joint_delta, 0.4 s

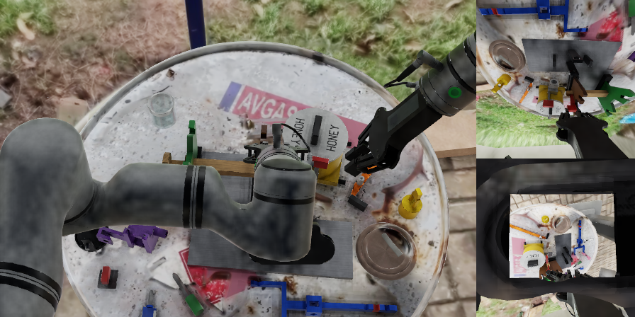R joints 79 86 -60 -37 -125 -121 298, 394 -105 204, -12 51 -85, -97 12 21, 15. L joints -89 -98 137 85 137 87 -95, 463 -7 115, 65 -2 -76, 3 100 0, 24. Camera 12 29 846, 51 2 -86, 4 -100 0

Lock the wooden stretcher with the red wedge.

R500500500500500500500501 L515484537550565520442476
